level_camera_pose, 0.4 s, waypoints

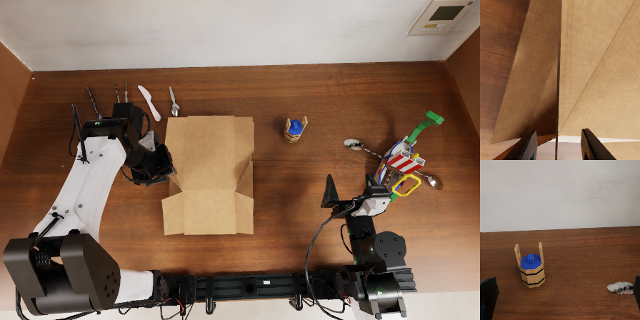R 268 600 185, -4 7 100, 100 2 3, 93. L -189 661 217, 29 96 0, 87 -27 40, 30. Camera 793, 0 93 36, 100 0 0
R567650296496507600600502503093 L453665304529596500587473540030

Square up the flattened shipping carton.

L453667303528596498588475540030
